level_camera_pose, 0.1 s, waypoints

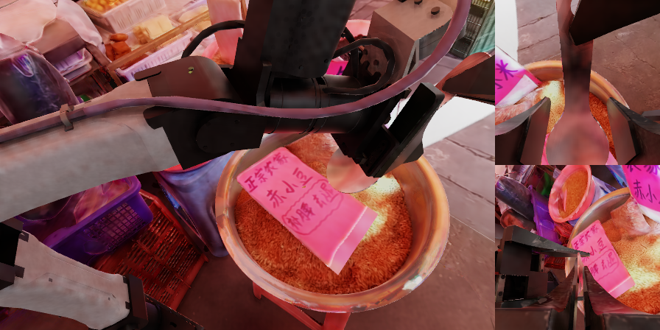R 188 223 245, -52 31 79, 68 71 17, 5. L 132 277 235, 88 41 22, 24 -1 -97, 62. Camera 1057, -16 78 60, 98 20 0
R547556311448531579568571517005 L533569309588541522524499403062

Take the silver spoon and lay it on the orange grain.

R547556311448531580568571517000 L537567310590536523525499403063
